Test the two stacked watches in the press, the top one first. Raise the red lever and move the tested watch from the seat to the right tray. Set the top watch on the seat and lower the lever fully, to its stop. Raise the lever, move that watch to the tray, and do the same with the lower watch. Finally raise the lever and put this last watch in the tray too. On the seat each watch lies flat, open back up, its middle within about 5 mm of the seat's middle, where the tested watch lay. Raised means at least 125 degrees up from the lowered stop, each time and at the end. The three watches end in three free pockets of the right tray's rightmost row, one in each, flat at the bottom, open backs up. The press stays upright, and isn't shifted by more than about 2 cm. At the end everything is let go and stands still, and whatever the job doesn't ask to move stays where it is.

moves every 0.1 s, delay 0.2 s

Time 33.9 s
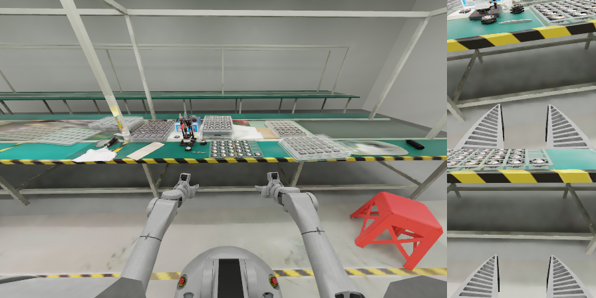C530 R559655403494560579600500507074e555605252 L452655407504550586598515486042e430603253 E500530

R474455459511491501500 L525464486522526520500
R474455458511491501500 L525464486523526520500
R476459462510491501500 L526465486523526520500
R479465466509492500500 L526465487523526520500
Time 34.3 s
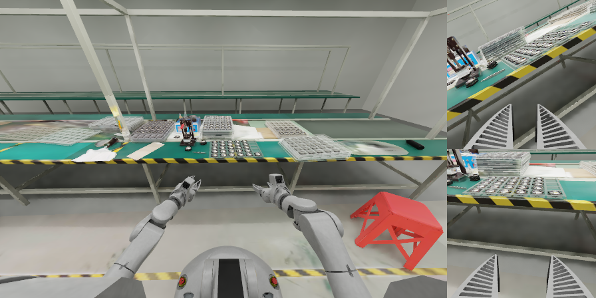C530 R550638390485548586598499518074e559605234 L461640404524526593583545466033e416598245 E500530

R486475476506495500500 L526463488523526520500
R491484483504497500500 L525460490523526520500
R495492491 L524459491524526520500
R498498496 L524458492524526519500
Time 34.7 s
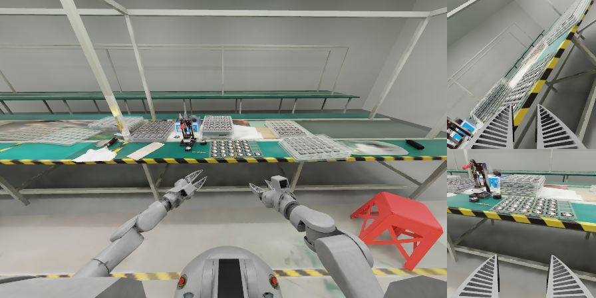C530 R543624378476538590596497527074e563602218 L474624398557506582546580462033e402588254 E500530

L523457492524526519500
L523454493525525519500
L520456495523523517500
L519459496520521515500
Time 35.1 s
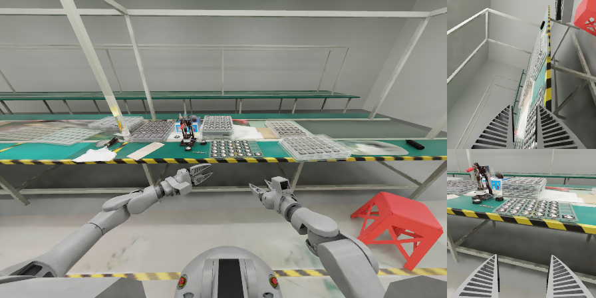C530 R542623377476537590596497527074e563601216 L484611393580502560513597479033e397578269 E500530

L513468499515515511500
L508475501510510507500
L504488500505505503500
L501494501e498491505
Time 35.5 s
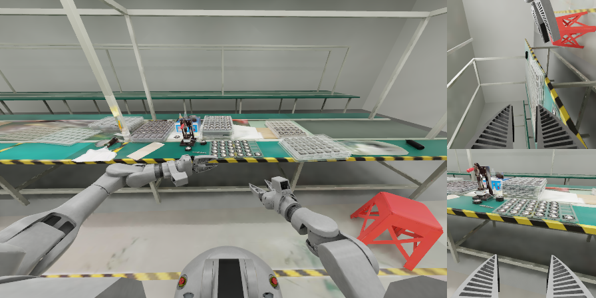C530 R542623377476537590596497527074e563601216 L491599391592507538491600503033e397568285 E500530

Le497494502
L498497503
L500496501
L501498500
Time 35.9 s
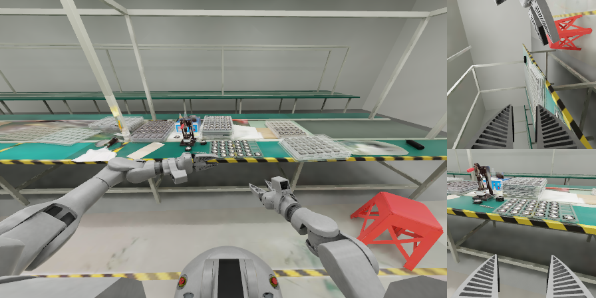C530 R542623377476537590596497527074e563601216 L491597390593508535489599506033e396564288 E500530

L500498500
hold
hold
hold
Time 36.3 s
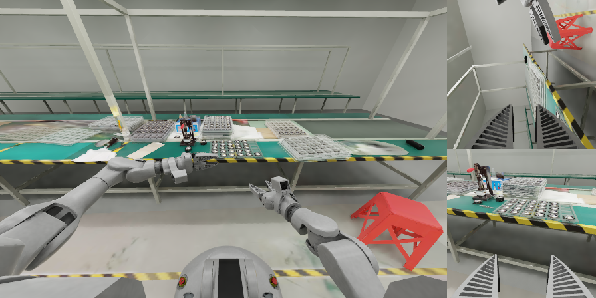C530 R542623377476537590596497527074e563601217 L491597391593507535490599506033e396564288 E500530

B504503500
B508506500
B511509500
B515512500
B516514500
B517514501
B517514501
B517514500
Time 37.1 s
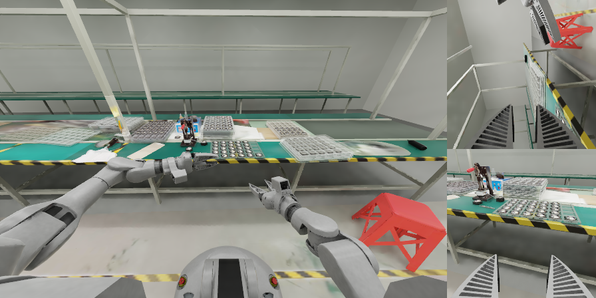C531 R544626377476537590596497527074e565604216 L493600391593507535490599506033e398567288 E500530

B517514500
B517514500
B517515500
B517515500
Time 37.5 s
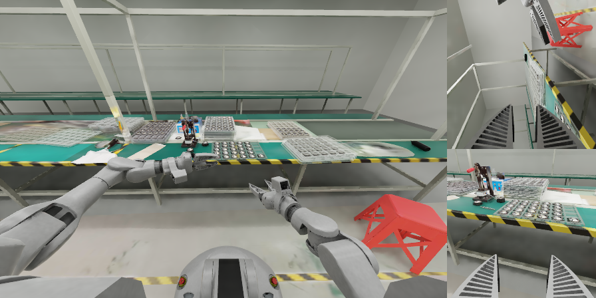C530 R543623377476537590596497527074e563601216 L492596391593507535490599506033e397564288 E500530

B517515501
B517514500
B517514500
B517514500
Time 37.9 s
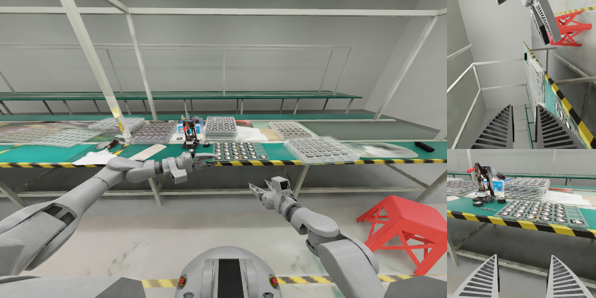C530 R542624378476537590596497527074e563602218 L491598392593507535490599506033e396565290 E500530

B517514500
B518514500
B518514501
B518514501
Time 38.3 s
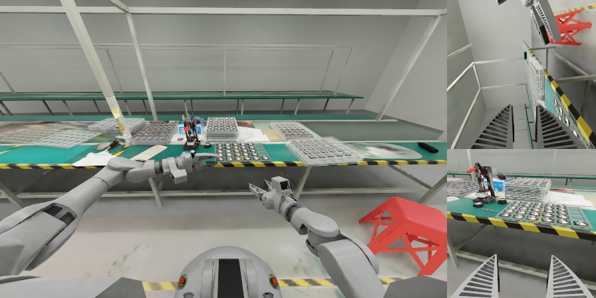C530 R544622380476537590596497527074e565600219 L493595394593507535490599506033e398563291 E500530

B517514500
B517514500
B517514500
B517514500
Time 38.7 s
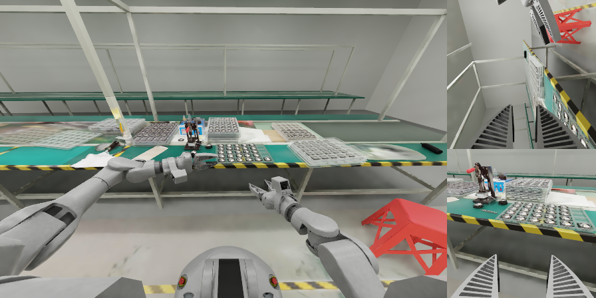C530 R545618379477537590596497526074e564596218 L494592393594507534490599506033e398559291 E500530

B517515500
B517515500
B517515500
B517514500
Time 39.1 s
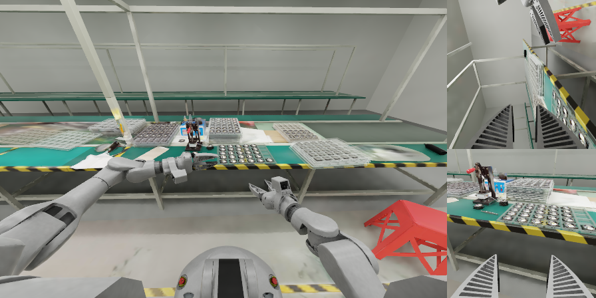C531 R542625375475537589596497528074e565603215 L491599389593507536490599506033e397566285 E500530

B517514501
B517514501
B517514500
B518514500
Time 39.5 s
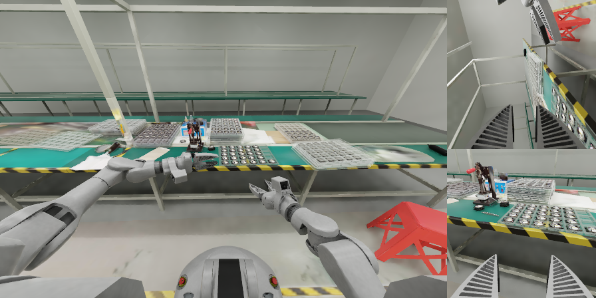C530 R546622377476537590596497528074e567600217 L495596391593507535490599506034e400563288 E500530

B518514500
B518514500
B517514500
B517514501
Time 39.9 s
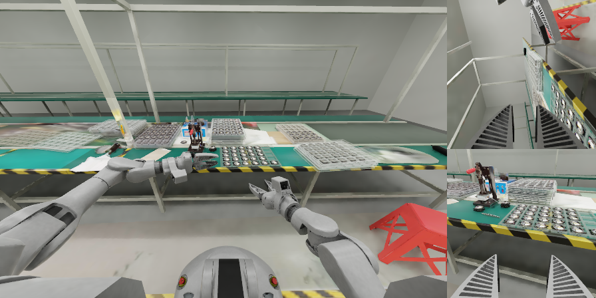C530 R547619377477537590596497526074e566597216 L496592391594507534490599506034e400560289 E500530

B517514501
B517514500
B517515500
B517515500
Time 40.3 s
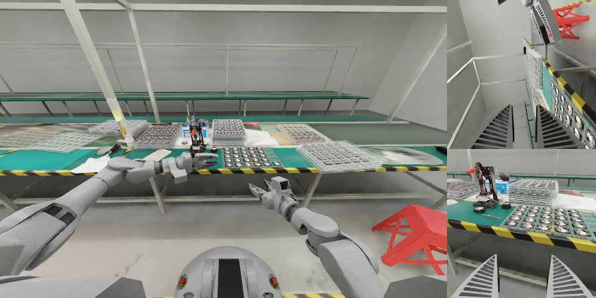C530 R542624376476537590596497527074e562602216 L491597391593507535490599506034e395565288 E500530

B517515500
B517514500
B517514501
B517514501
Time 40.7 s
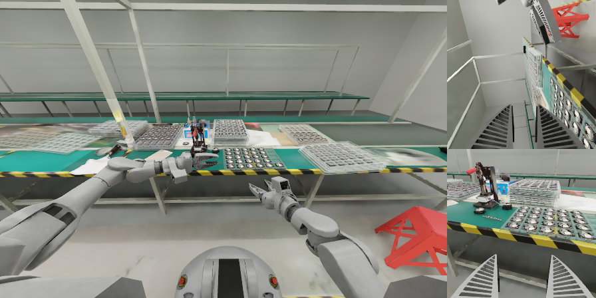C530 R541625377476537590596497527074e562603216 L490598391593507535490599506034e395566288 E500530

B517514501
B517514500
B517514500
B517514501
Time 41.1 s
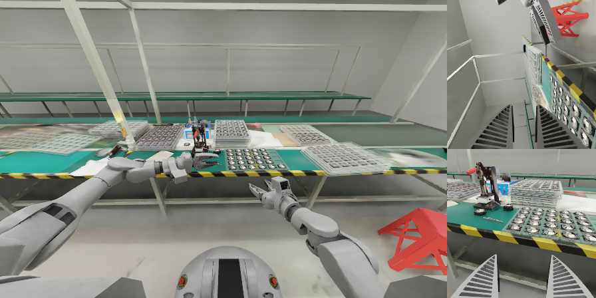C531 R544622376476537590596497527074e565600215 L493596390593507535490599506034e398563287 E500530

B517514501
B517514500
B517514501
B518515501
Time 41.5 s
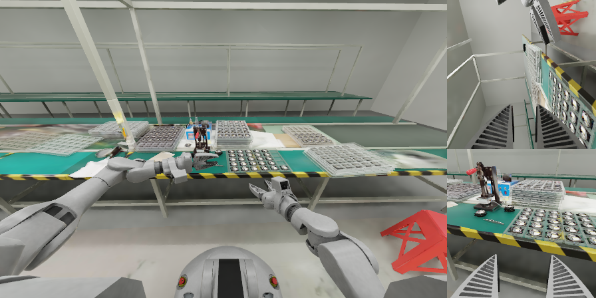C530 R541624376476537590596497527074e562602216 L490597390593507535490599506034e395565288 E500530

B518515501
B518515500
B517514500
B517514501
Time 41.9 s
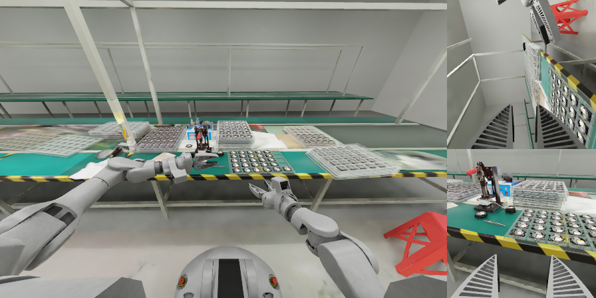C530 R545625381476537590596497527074e565603220 L494598395594507534490599506034e398566293 E500530

B517514501
B517514501
B517514501
B517514500
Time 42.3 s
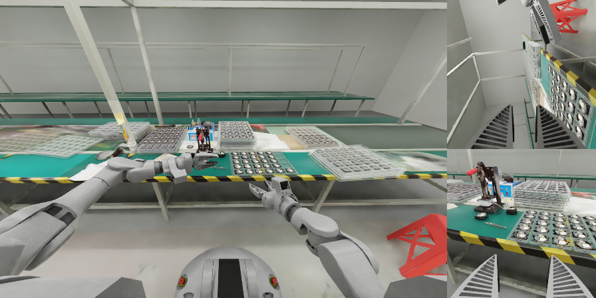C530 R542623378476537590596497527074e563601217 L492596392593507535490599506034e396564289 E500530

B517514500
B517514501
B517514501
B517514501
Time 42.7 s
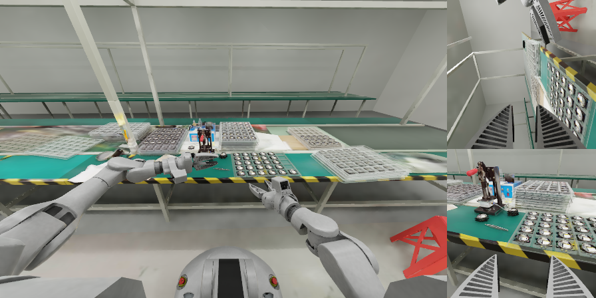C530 R543625376476537590596497527074e563603215 L492598390594507534490599506034e396566288 E500530

B517514501
B517515500
B517515500
B518515501
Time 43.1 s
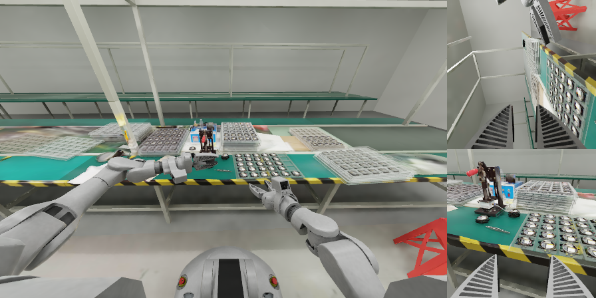C530 R542624380476537590596497527074e563602220 L491598394593507535490599506034e396565292 E500530

B518514501
B518514501
B517514500
B517514500
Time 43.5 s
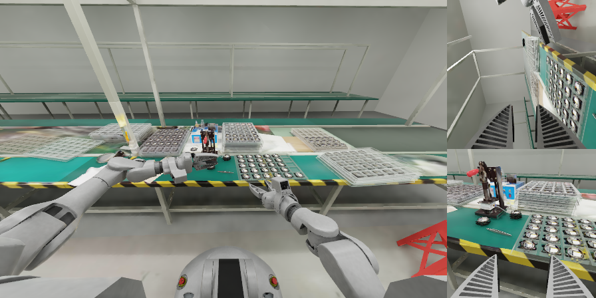C532 R540627374477537590596497526074e559605213 L489600388594507534490599506034e393568286 E500530

B517514501
B517514501
B517514500
B517514501
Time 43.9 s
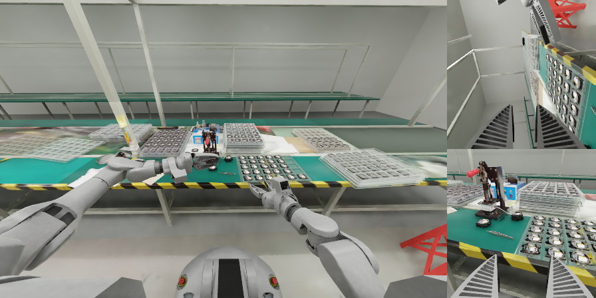C530 R545627378477537590597497526074e563605217 L495600393594507534490599507034e398568292 E500530

B517514501
B517514501
B517514501
B517515501
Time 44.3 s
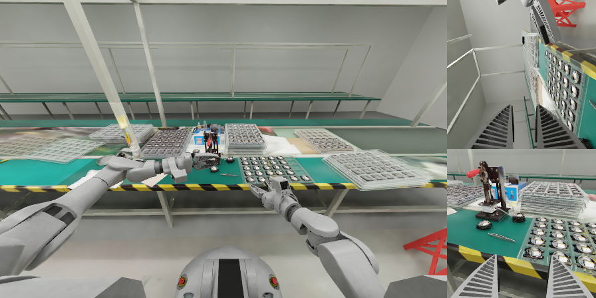C531 R547627377476537590596497527074e567605216 L496601391593507535490599506034e400568288 E500530

B517515500
B517515500
B517514501
B517514501
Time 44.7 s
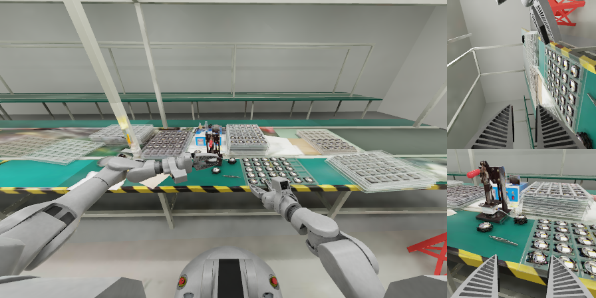C531 R541625376477537590596497526074e560603215 L491599391594507534490599506034e394566289 E500530

B517514500
B517514500
B518514501
B518514501
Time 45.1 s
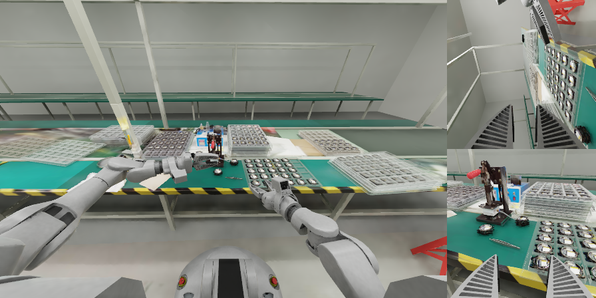C530 R540623383476537590596497527074e561601222 L489596397593507535490599506034e394564295 E500530

B518514501
B517514501
B517514501
B517514500
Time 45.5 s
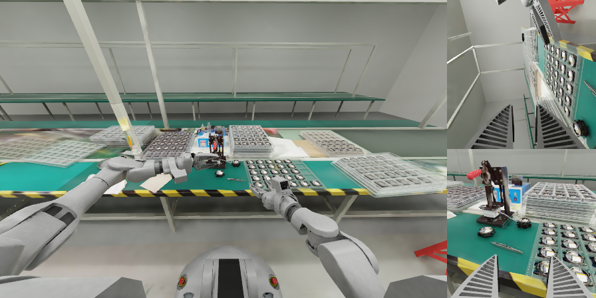C530 R544625374476537590596497527074e565603213 L493598388593507535490599506034e398566285 E500530

B517514500
B517514501
B517515501
B517515500
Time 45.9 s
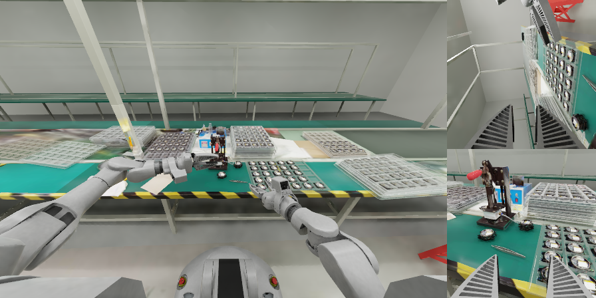C530 R545626380475537590596497528074e567604219 L494599394593507536490599506034e399567290 E500530

B517515500
B517514501
B517514501
B517514501
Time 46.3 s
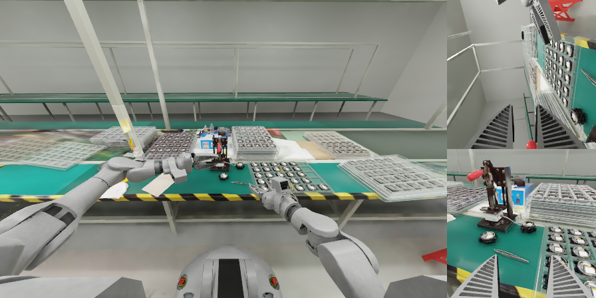C530 R544620378476537590596497527074e565598217 L494594391593507535490599506034e398561289 E500530

B517514501
B517514501
B518514500
B518514500
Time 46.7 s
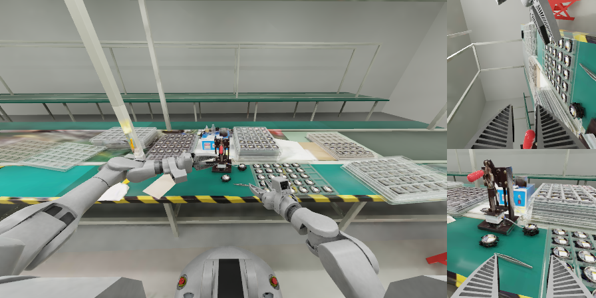C530 R542621374477537590596497526074e561599213 L491594388594507534490599506034e395562287 E500530

B518514501
B517514501
B517514500
B517514500
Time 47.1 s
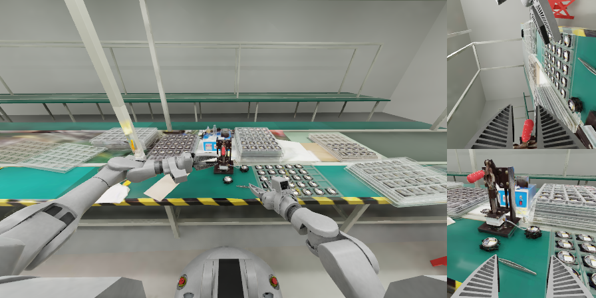C531 R543625377476537590596497527074e563603216 L492599391593507535490599506034e396566288 E500530

B517514501
B517515501
B517515501
B517515501
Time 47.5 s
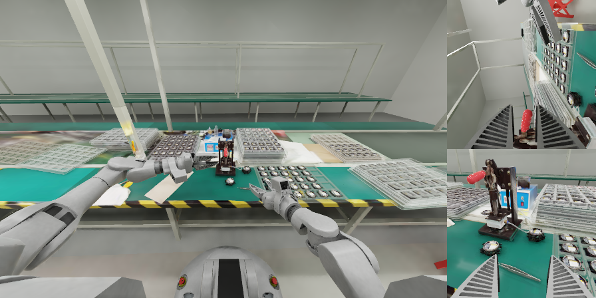C530 R540625379476537590596497527074e561603218 L489599392593507535490599506034e394566290 E500530

B517514501
B517514500
B517514500
B517514501
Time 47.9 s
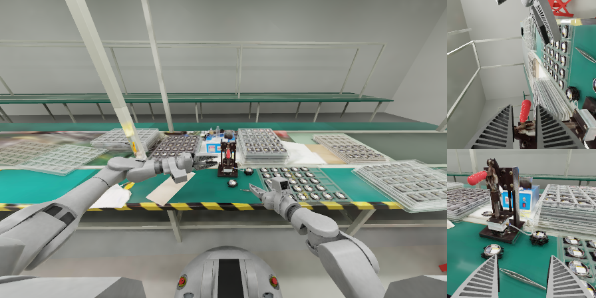C530 R544623377476537590596497527074e564601216 L493596391593507535490599506034e397564289 E500530

B514511501
B510508500
B506505500
hold
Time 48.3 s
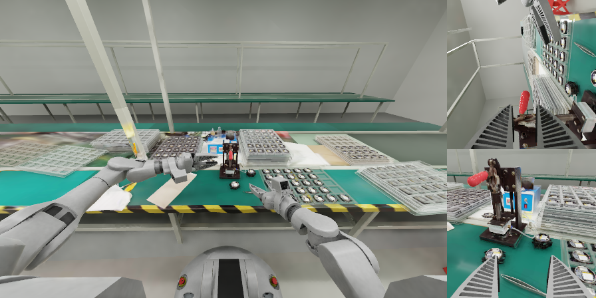C531 R542628379476537590596497527074e564606218 L492601393593507535490599506034e397569290 E500530

hold
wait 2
R493502505500501500500 L507500503
R486504509500503501500 L513501506500499501500
R476507518500507501500 L523500510
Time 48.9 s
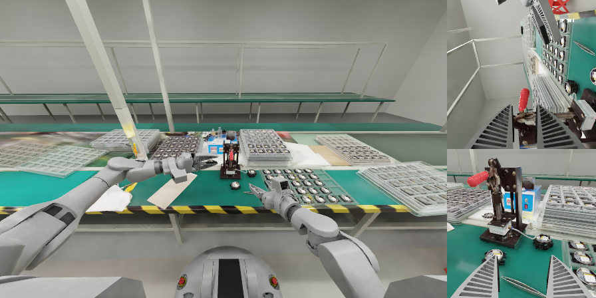C529 R543622379476537590596497527074e563600218 L493596393593508535490599506034e398563290 E500530

R467510524500510501500 L530501512501499500500
R458511530500512502500 L531500512
R454511534501514502500 L529500511e511501512
R471504523501508502500e474499522 L516500507e505498508
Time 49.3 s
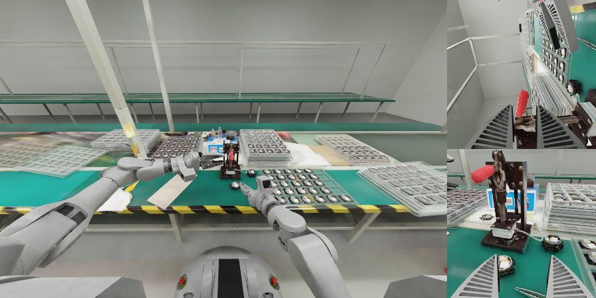C529 R529627387487537592599498514074e552601224 L503596397593508537489599507034e401566293 E500530

R475503519501506502500 L511496509
R486503513501505500500e492501515 L507498506e503501503
R475504516500505501500 L512500505
R485502512500504500500e493500517 L508501505e503502502
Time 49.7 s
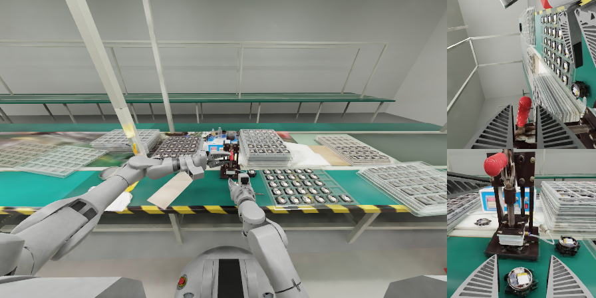C529 R518630394497536593600500504074e540600232 L509597399593508536489599507034e404566296 E500530

R485500510501503501500 L509501505
R489502511501504500500 L511503506
R489502507 L512501505497499500500
R496498503e507504507 L511498504494499498500
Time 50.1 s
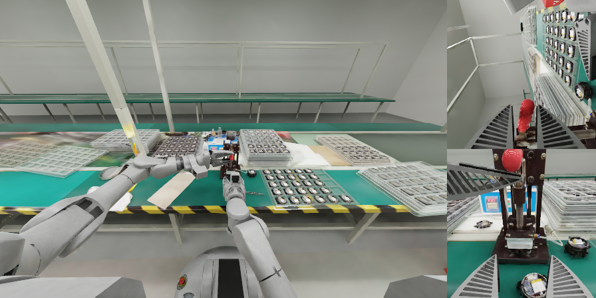C529 R513631398502536593600500498074e538600237 L513597401593507536489599507034e406567297 E500530

R500498501e512506506 L506487500484498493500
R501498502 L501487497483498493500
R500498501 L500482495481498491500
L499486496483499493500
